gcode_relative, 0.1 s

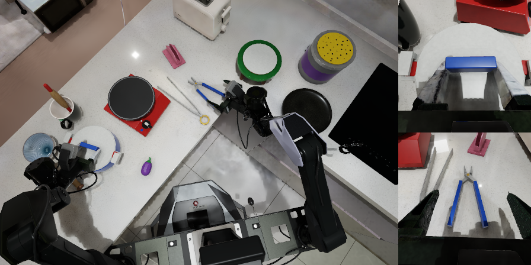R 551 -111 74, 70 61 -36, 65 -76 0, 100. L 414 390 87, 72 -39 -57, -47 -88 0, 64. Camera 206 25 933, 23 -4 -97, -17 -98 0

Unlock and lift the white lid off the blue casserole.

T1 G91 G1 X0.0 Y0.0 Z0.0 A0.0 B0.0 C0.0 S100.9
T2 G91 G1 X0.0 Y-0.4 Z-0.4 A0.1 B0.0 C5.3 S38.4
